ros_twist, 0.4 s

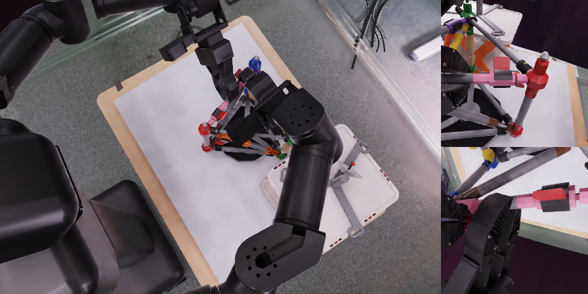R 538 119 253, 10 74 -66, -26 66 70, 0. L 480 100 227, -7 -75 -66, -26 65 -71, 14. Camera 270 -193 1102, 13 21 -97, 85 -53 0

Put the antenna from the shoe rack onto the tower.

right_twist: {linear: {x: -0.003, y: -0.074, z: 0.065}, angular: {x: 0.00, y: 0.00, z: 0.00}}
right_gripper: {position: 0.000}
left_twist: {linear: {x: 0.000, y: 0.000, z: 0.000}, angular: {x: 0.00, y: 0.00, z: 0.00}}
left_gripper: {position: 0.000}
